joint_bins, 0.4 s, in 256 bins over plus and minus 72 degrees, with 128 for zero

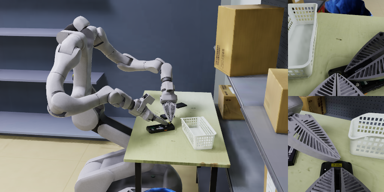R joints -97 -56 -22 -139 57 -36 -28, 478 -81 37, 73 38 -57, 46 -89 0, 9. L joints 54 36 40 -102 -13 40 -56, 508 -55 47, 12 -74 -67, -99 -17 0, 0. Camera 537 -1764 813, -10 93 -34, 99 11 0

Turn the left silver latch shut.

127 128 129 127 129 127 126 74 128 128 128 128 128 128 128 0
